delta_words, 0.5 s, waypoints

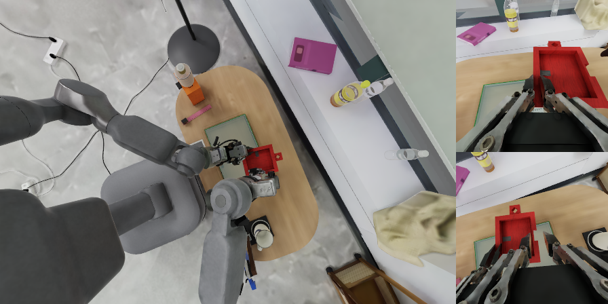R 146 646 -54, 47 88 11, 23 0 -97, 29. L 105 696 53, 77 61 18, 22 0 -97, 14. Camera 841, 0 100 6, 100 0 0

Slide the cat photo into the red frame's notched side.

R left 39 up 7 near 50 tipaway 2 tipleft 1 open 1 L left 35 up 11 away 2 tipnear 3 cw 3 tipleft 2 close 14
